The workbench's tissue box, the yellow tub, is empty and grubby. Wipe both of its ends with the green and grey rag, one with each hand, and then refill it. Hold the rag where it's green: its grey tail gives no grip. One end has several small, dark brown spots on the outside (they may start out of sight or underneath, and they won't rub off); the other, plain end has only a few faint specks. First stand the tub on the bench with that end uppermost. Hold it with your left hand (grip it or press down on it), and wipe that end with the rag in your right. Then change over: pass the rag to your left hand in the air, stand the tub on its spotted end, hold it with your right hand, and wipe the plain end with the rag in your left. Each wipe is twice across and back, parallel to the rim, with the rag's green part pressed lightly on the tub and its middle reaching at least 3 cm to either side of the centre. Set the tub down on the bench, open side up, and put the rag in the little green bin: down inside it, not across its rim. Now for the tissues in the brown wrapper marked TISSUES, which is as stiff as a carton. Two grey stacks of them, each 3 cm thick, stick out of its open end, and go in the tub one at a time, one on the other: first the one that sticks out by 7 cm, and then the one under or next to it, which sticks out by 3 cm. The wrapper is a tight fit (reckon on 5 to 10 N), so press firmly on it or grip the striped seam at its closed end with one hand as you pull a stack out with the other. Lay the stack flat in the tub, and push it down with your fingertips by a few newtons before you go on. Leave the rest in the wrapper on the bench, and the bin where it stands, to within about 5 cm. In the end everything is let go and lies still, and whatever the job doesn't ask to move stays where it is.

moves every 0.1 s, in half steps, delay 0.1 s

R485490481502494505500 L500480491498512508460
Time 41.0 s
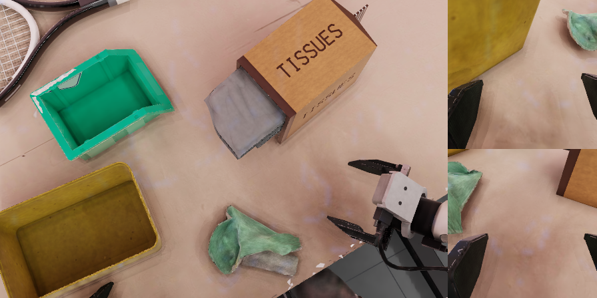C576 R536701281421547538543498590082e590668223 L467700247542537583591478464082e472672175

R469480464503488513500 L501460480496524516460
R456470449504482518500 L501444480496534521473
R451468446504482518500 L501438485498534521492
R452468445503482517500 L500440496498534521500
R450468444503482517500 L501440503498534521500
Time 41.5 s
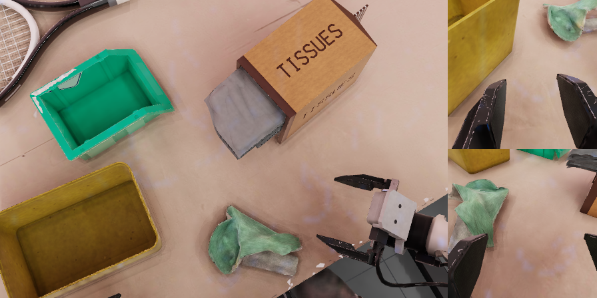C576 R531697274415540533536500593082e589667219 L466693244551544574585487449041e466666174

R451468442503480517500 L501442512496534521500
R451468442503480517500 L500444518495532520500
R467478459501486512500 L500450527494532521500
R482488478501494507500 L498456530494532521500
R494494490 L496474534493532519500
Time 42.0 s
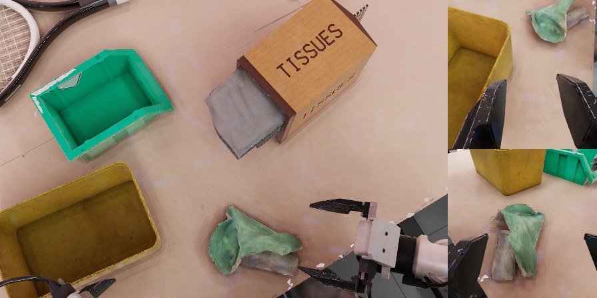C576 R522691263407529523525502597082e588667215 L466679248560558556567502426041e454657182

R495496493 L494490535490528515500
R496498494 L494502521491518509500
R496498494 L491516513490512506500e485478530
R497496496e508494506 L489518513493510505500e489486526
Re508494506 L489514517496510507500
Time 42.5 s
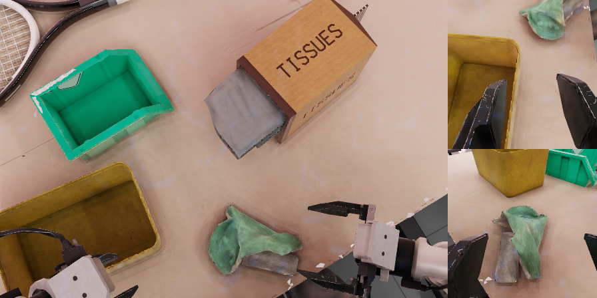C576 R521691262407529523524502597082e588666215 L466678254563566541552504415041e447651193

L492514516497508505500
L491512513496506507500
L488508514499506506500
L489508513499506506500
L489506513499506506500e496488518
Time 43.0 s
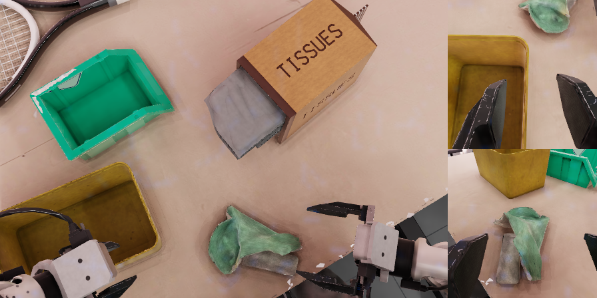C576 R521691262407528522524502597082e589666215 L466680258564568535545504411041e446651199

L491500509e495484511
L491498504
L496496504
L495492506
L495492506
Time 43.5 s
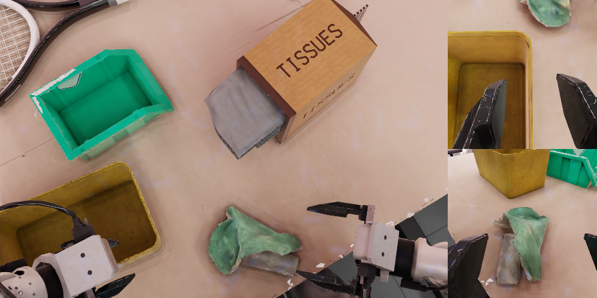C576 R521691262407528522524502597082e589666215 L465682258563571532542504409041e445650200

L495490506
L495492506
L496494504
L496496503
hold
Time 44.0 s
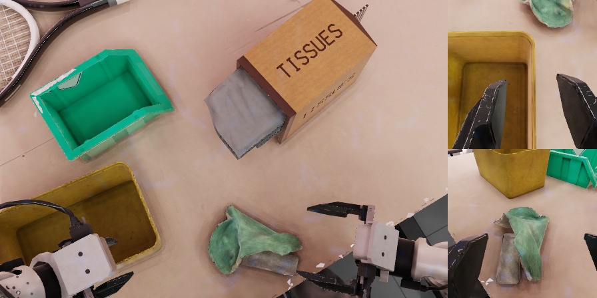C576 R521691262407528522524502597082e589666216 L465681259563570533543504410041e445650201

hold
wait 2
R497512501497496492500 L515524505503502495500
R494522504497494483500 L530550511505506489500
R490532506495494478500 L539572511506510487500
R494526504496496482500 L529558505504508493500
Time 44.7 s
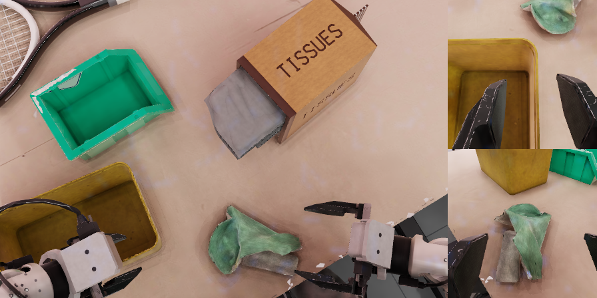C576 R520692262408533519521502598082e589666218 L468685261567566535542505409041e446653201

R486538502496498485500 L513532500
R476544499498498486500 L504514497
R479540498498498486500 L504508497
R485542499496500489500 L504506497
R487538503 L504506497
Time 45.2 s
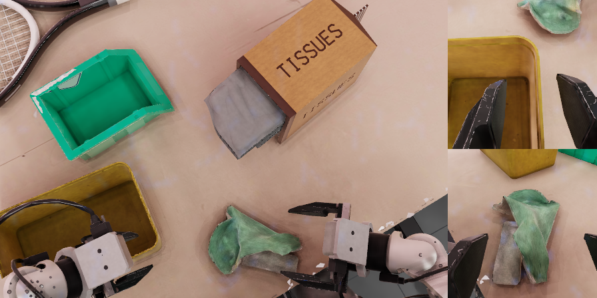C576 R516699262411542516519502598082e588670223 L470690261569564534540506409041e447657202

R487538504 L504506497e497490501
R489530504 L504504497e496488500
R492526503
R492522503 L504500500
R492520503
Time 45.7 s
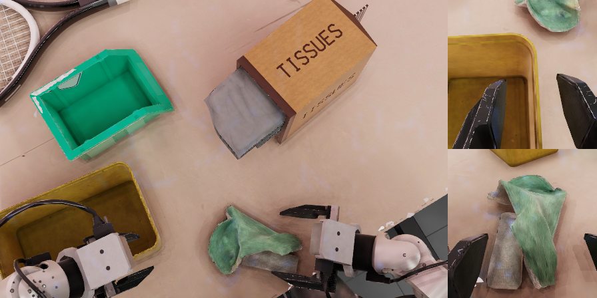C576 R514705262411543516519503598082e586673224 L470691261568565533540505408041e447656202

R491518504
R491518504
R494514504
R496510503
R497504501
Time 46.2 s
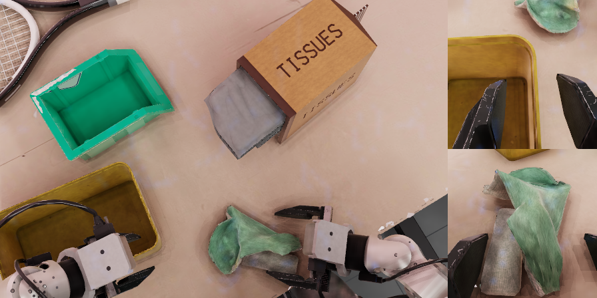C576 R512708262411544516519503598082e585675225 L471691261569564533539505408041e447656202

hold
hold
hold
hold
hold
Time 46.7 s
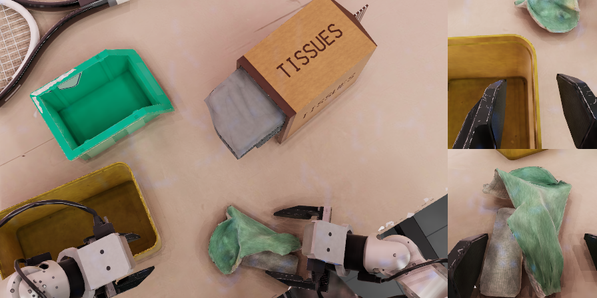C576 R512709262412544516519503598082e584675225 L471691261569565533540505408041e447656202

R499502502500500500460 L500500500500500500460
R502502501500500500460 L500500500500500500460
R502500501500500500460 L500500500500500500475
R500498500500500500460 L500500500500500500495
R500500500500500500464
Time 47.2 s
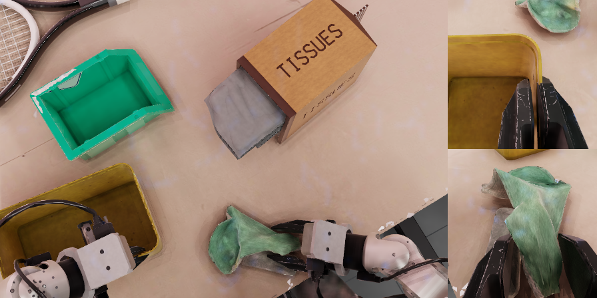C576 R512709263412544516519502598037e584675225 L471691261569565534540505408002e447656202

R502500501500500500470
R500500500500500500470
R502500501500500500470
hold
hold
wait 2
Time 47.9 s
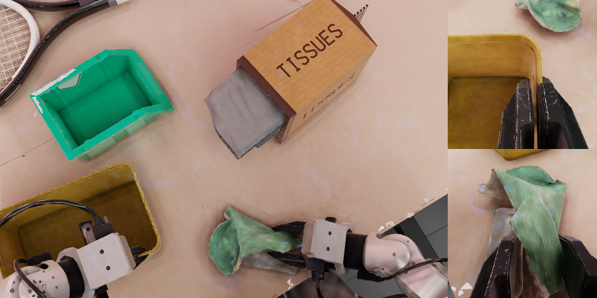C576 R512709263412543517519502598031e584675225 L471691261569564534540505408002e447656202

hold
R500482500 L500482500
R500464500 L500464500
R498440499 L502440501
R496426498 L503424504
R498448499 L504446502
R498474499 L504474500
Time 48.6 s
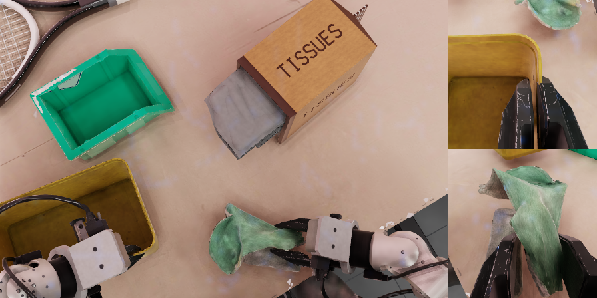C576 R512701263412544517519501598031e586674225 L470683261568565533540505408002e445652202

R500494500 L504494502
L499496502
R498496499
R498496499 L499496502
L499496502
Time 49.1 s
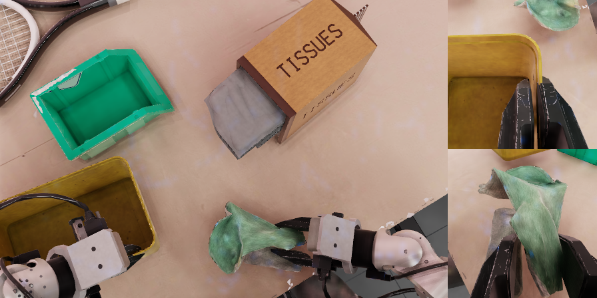C576 R512698263412544517520502598031e586673226 L471680261569565533540504408002e445651202

hold
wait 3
L500498496504510511499
L501498489506518523499
L499500488510526534499
L497502487511528537499
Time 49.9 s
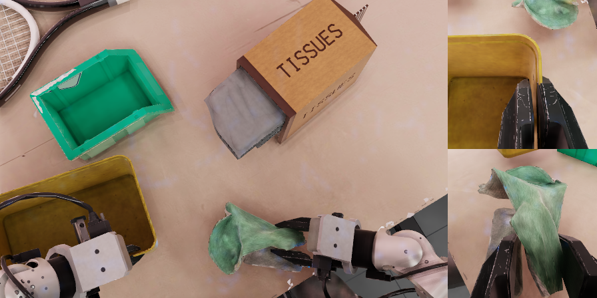C576 R512698263412544517520502598031e586673226 L471679260566568531533510406002e445649202

L495504493511528537499
L491506496510526538499
L487510503510524538499
L482512504509524540499e497480510
L480514508509522540499e498482513
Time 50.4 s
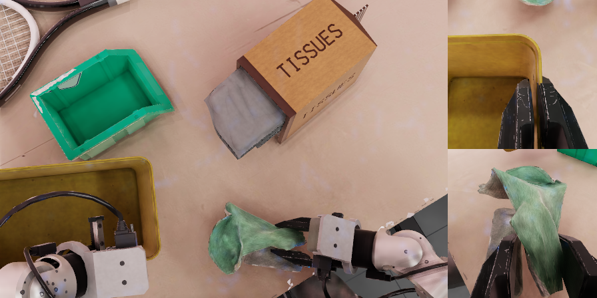C576 R512698263412544517520502598031e586673226 L470679259551582526509525404002e445647203

L480518508507522539499
L482524509508522538499
L482524509509522540499
R496478500500488509490 L483524507509522540499
R493456501499476520490e512496535 L485524508511524541499
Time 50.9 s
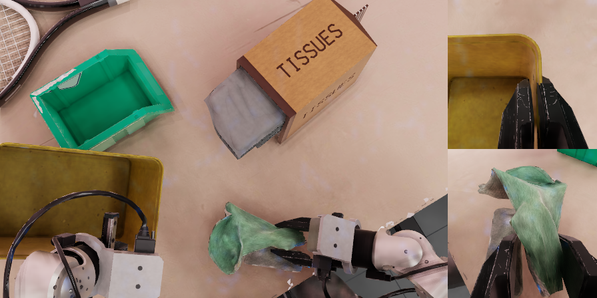C576 R512697263411543516519502598031e586673227 L466682261531592525485531406002e444644206

R488438505500468527490e511498550 L487524507512524539499
R487434507499468529490 L490524506512524539499e499494506
R483424512499470529490 L491526504512524539499e499494506
R480422513499470529490 L492528503510524538499
R487446509499480520490 L493522501507516526499
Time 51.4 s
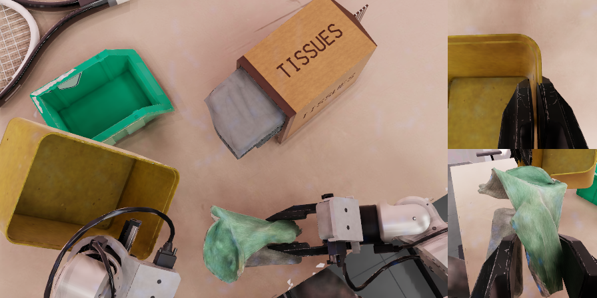C576 R510685263404527496496502600031e587674236 L464686262511595528461530413002e444644207

R485450513497486514490 L494518504506514523499
R479442514499486515490 L494518504506514523499
R473432518500484518490 L495520502507514526499
R469434518497488514490 L493520501507514526499
R464434522499494511490 L494518504507514526499
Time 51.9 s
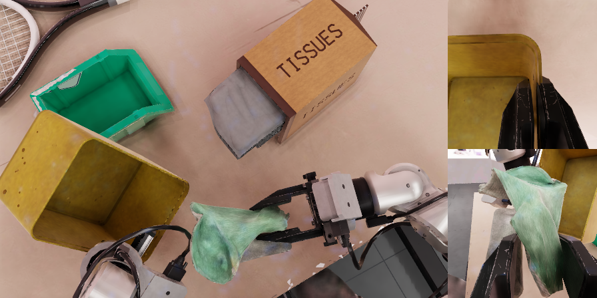C576 R504668264403511479478498598031e582676249 L463690262495594533444525421002e444646208

R462432523499496511490 L493518505509516527499
R477458520497498505490 L496512504506510519499
R474460521496502503490e478484545 L494510504506510519499
R465454525498504504490 L493510505508512520499
R454438526 L491512509508516524499
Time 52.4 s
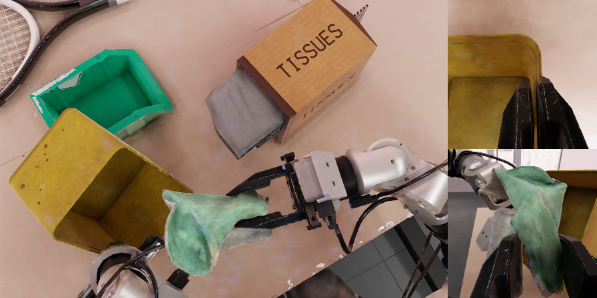C576 R497656267404506474474496596031e575674262 L462693262484591537434518427002e444648208

R469462522 L496510507507512517499
R466466523496506498490 L494506513507512517499
R456460530499510497490 L487504516510512521499
R443444534502510496490 L485502521510514525499
R463468529498508495490 L489500517509510518499
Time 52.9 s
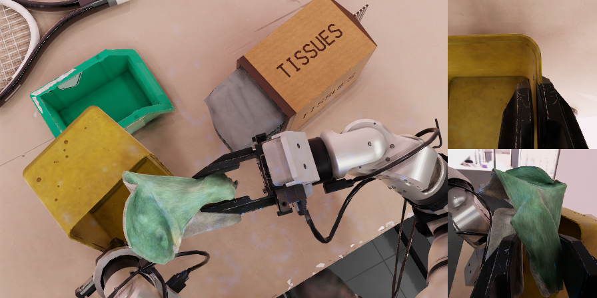C576 R488645270403505476476493597031e565668273 L459695264475586544425511435002e445649209

R457484532498512486490 L487518518509510518499
R443486539500516478490 L481534524510510521499
R445482535501514480490 L482534522509510518499
R454510535496518471490 L489542513507506513499
R457526537496520467490 L496552504504502506499
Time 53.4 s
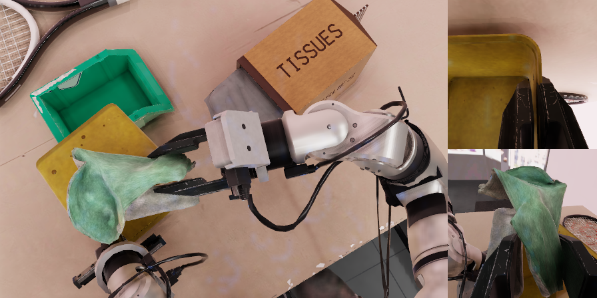C576 R477642275403518483481494598031e553659281 L456700268468581550420505440002e446653210

R454538535499522462490 L501540503
R455548536500522460490 L500516504
R472530529500516473490 L501510498
R484530528501514485490 L504510497
R489528521501510494490 L504510496
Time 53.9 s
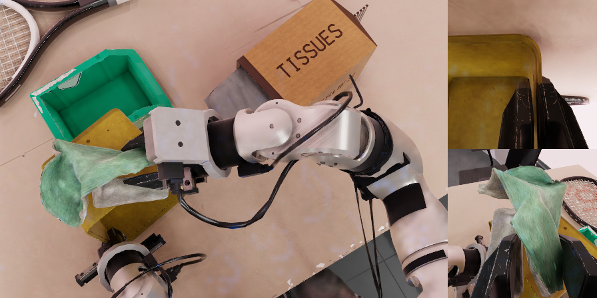C576 R469650279409541492490498599031e543652283 L455704269466579551420505440002e447656210

R489526517502508496490e506500501 L504508496
R489518517504506497490e505496503 L504508496
R490506511 L505508494
R492502507 L505508494
R496502509 L504508496
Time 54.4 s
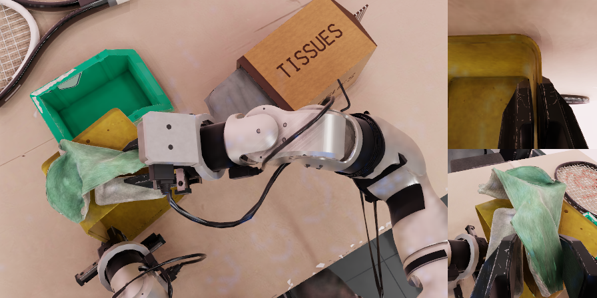C576 R468658280412547495493498600031e544653282 L455704269466578552420505440002e447656210

R497506510 L504508496
R497512510 L504508496
R499518511 L504508496
R502522510 L504508496
R503520508500504496490 L505508494
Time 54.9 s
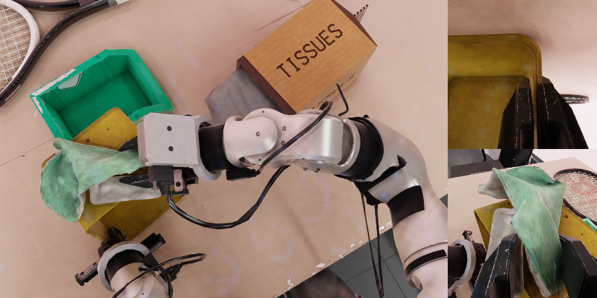C576 R466658281409542496494497600031e545655282 L455704269466578552420505440002e447657210

R504518509499504493490 L505508494
R504518509499504493490 L505508494
R504518509497504492490 L505508494
R504518509497504492490 L505506494
R505518507497504492490 L505506494
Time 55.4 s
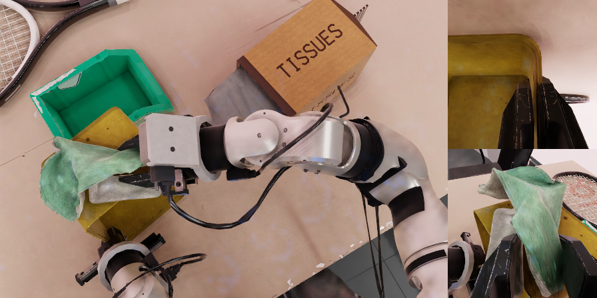C576 R466658281409541496494496600031e546656282 L455704269465578552420504440002e447657211

R505518507497504492490 L505508494
R504518509497504492490 L504506496
R504518509497502492490 L504506496
R505518507497502492490 L504506496
R504518506497504492490 L504506496
R504518509496504491490 L504506496
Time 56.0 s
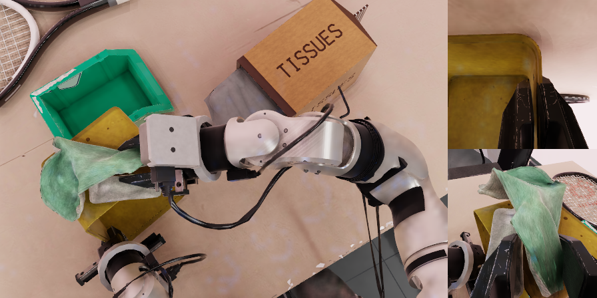C576 R466658281409541496494495600031e546656282 L455704269465578552420504440002e447657211

R504518509497504492490 L504506496
R505518507496502489490 L504506496
R505518507496502489490 L504506496
R524516523496504489490 L504506496
R546512538497504492490 L504506496
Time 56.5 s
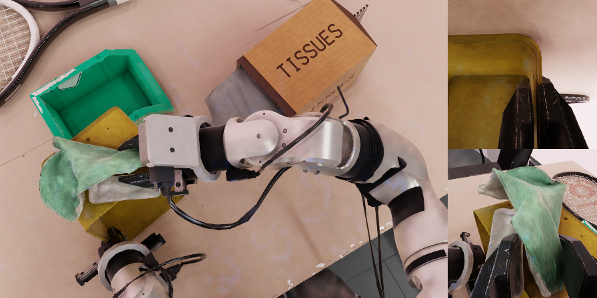C576 R466658281409541496494496600031e547656282 L455704269465578552420504441002e447657211

R563512554497504492490 L503506495
R569514563497506492490 L503506495
R553514551499506493490 L503506495
R538514541499508493490 L503506495
R510512521499508493490 L503506495
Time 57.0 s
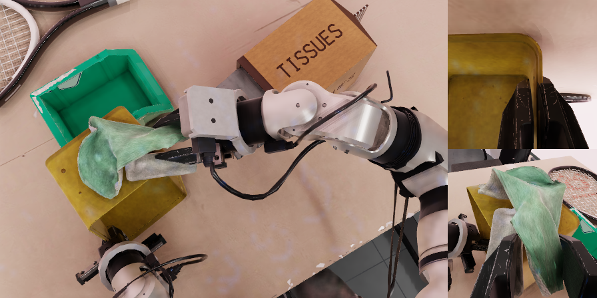C576 R476658287409542494492496600031e556654283 L455704269466578552419504441002e447657211

R492512507497508492490 L503506495
R468512488497508492490 L503506495
R452514471497506492490 L503506495
R462514472496504494490 L503506495
R460514469495502493490 L504506496
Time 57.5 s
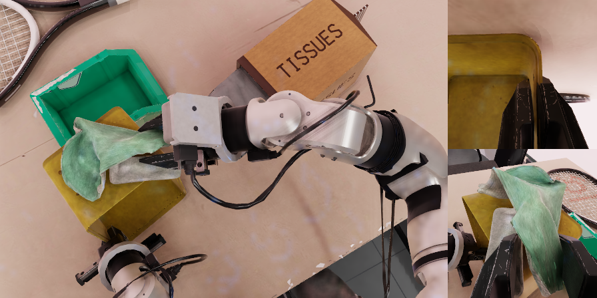C576 R471658285409541497495495600031e550655282 L455704269465578552419504441002e447657211

R455516464496502491490 L504506496
R456516467496502491490 L503506495
R460516469497502492490 L503506495
R462514474497504492490 L504506496
R470514483498504490490 L504506496
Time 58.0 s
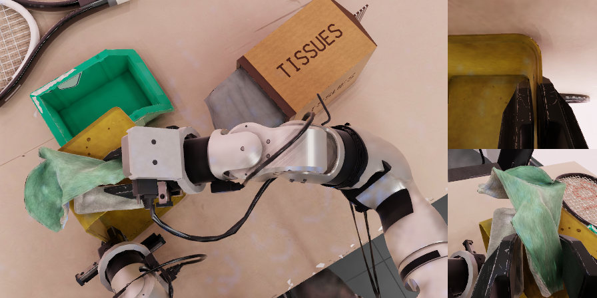C576 R461658277409541497495496600031e541656281 L455704269466578553420504441002e447657210

R483514489498502490490 L504504497
R506514510499502493490 L504504497
R521512520499502493490 L504506496
R546512538499502493490 L504504497
R563514554499504493490 L502504496
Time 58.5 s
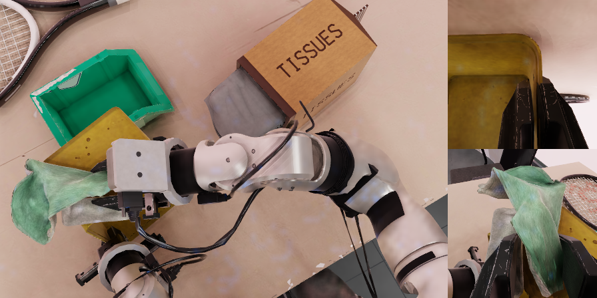C576 R459658275409541496493496600031e538656280 L455704269466578553420505441002e447657210

R552514548499504493490 L504506496
R550514543497504492490 L503506495
R557514551497504492490 L503506495
R558514554497506492490 L503506495
R551514550499506493490 L502506496
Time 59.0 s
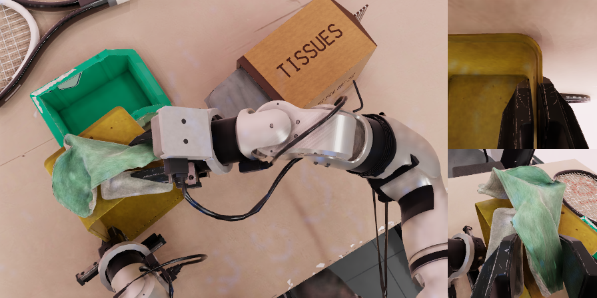C576 R471658283409541494492497600031e550655282 L455704269466578553419504441002e447657210

R549514549499506493490 L503506495
R542514546499508493490 L503506495
R529512532497508492490 L503506495
R505512516497508492490 L503506495
R490512506499508493490 L502506496
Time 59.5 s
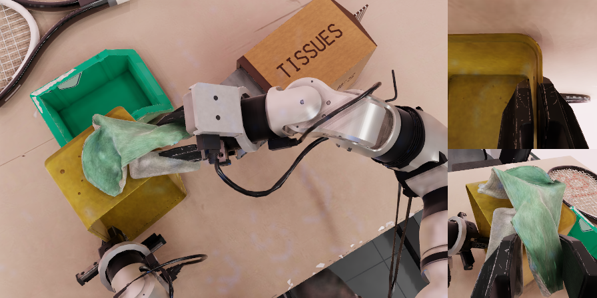C576 R477658288409542494491496600031e556654283 L455704269466578553419504441002e447657210

R467512486499508493490 L503506495
R450514471497506492490 L502506496
R461514471496504491490 L502506496
R461516467496502491490 L504504497
R454516466496504491490 L504504497
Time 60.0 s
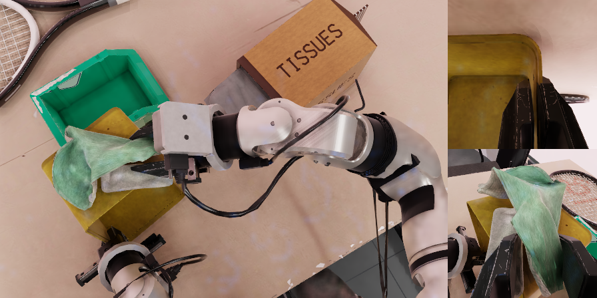C576 R469658284409541497494495600031e549655282 L455704269465578552420505440002e447657210

R454514466496502494490 L504504497
R461516471497502492490 L504504497
R463516475498504490490 L504504497
R471516481498504490490 L504504497
R484514492497502492490 L504504497
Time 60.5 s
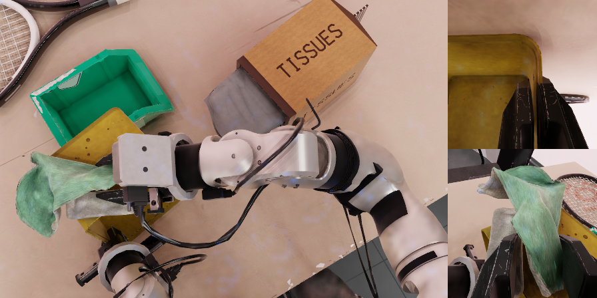C576 R459658276409541497495496600031e539656280 L455704269465578552420505440002e447657210

R506512510497502492490 L504504497
R521512520499500493490 L504504497
R545512536499500493490 L504504497
R562514555499504493490 L504504497
R550514543497504492490 L503504499
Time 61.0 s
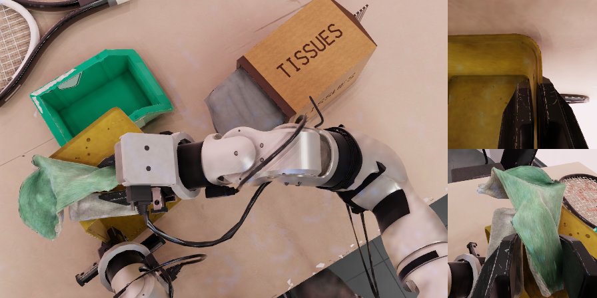C576 R462658277409541495493496600031e541656281 L455704269465578552420504440002e447657210

R552514544497504492490 L501504498
R560514550497504492490 L502504496
R556514548499504493490 L502504496
R550514547499506493490 L501504498
R547514548499506493490 L501504498
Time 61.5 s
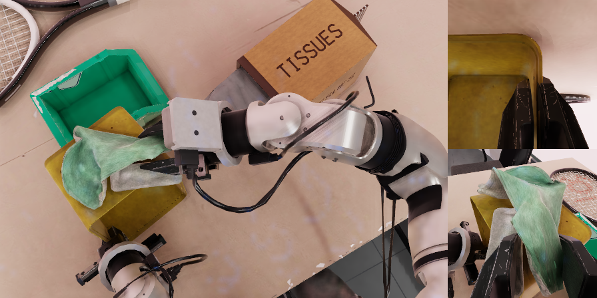C576 R473658285409541494492496600031e552655283 L455704269466578552419504441002e447657211

R538514541497508492490 L502504496
R524512532497508492490 L502504496
R518512527497508492490 L501504498
R517512524499508493490 L501504498
R513512524499508493490 L502504496
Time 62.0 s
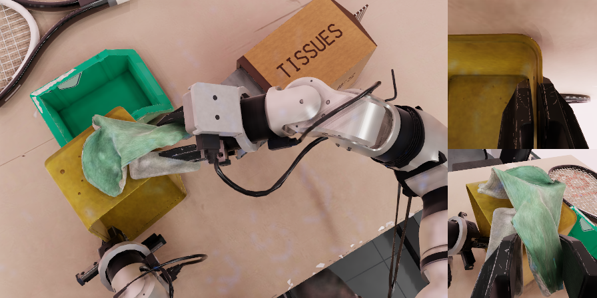C576 R477658288409542493491497600031e557653283 L455704269466578552419504441002e447657211

R509478522499508493490 L502504496
R509444522499510493490 L501504498
R508448520498508495490 L501504498
R504460515498506504490
R502476514501504507490
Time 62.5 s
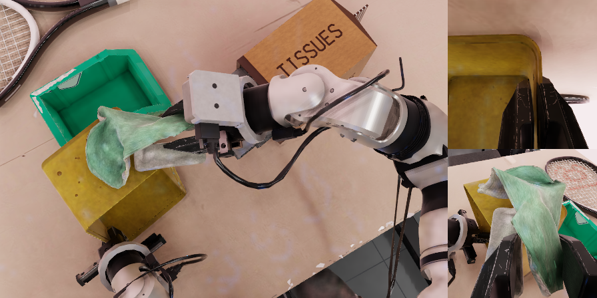C576 R479655290412548495493498600031e556649284 L455704269466578552420505440002e447657210

R501478512501504507490
R499478511504504506490
R497476510504504506490
R498480508502502505490
R499488506
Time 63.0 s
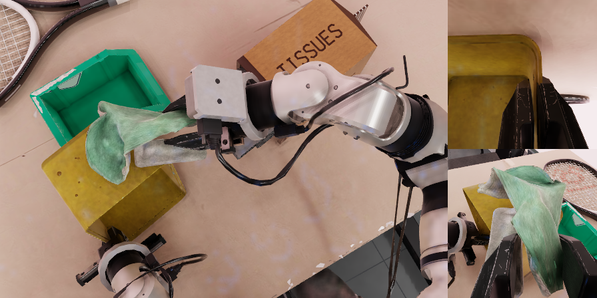C576 R479654291412546496494498600031e556649284 L455704269466578552420505440002e447657210

R498494504
R499496502
hold
hold
hold
